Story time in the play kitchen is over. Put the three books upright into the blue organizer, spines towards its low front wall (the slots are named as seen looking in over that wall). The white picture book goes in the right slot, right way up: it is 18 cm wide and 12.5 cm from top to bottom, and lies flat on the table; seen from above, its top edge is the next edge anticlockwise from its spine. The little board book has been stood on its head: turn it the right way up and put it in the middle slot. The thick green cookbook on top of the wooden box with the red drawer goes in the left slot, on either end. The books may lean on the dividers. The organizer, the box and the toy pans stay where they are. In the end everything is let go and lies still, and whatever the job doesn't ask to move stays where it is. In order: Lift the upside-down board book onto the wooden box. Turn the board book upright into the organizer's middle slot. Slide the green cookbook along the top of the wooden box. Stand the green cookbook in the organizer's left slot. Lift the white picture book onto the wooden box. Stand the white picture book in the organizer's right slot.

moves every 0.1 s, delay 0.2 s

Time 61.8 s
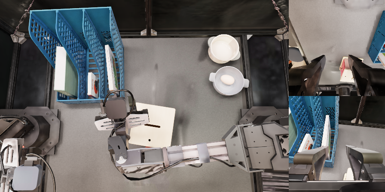C580 R477646274489554583401500487034 L422639222531595500499501600046

hold
hold
hold
hold
hold
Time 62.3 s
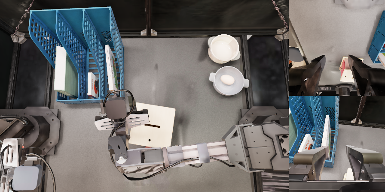C580 R477646274489554583401500487034 L422639222531595500499501600046

done
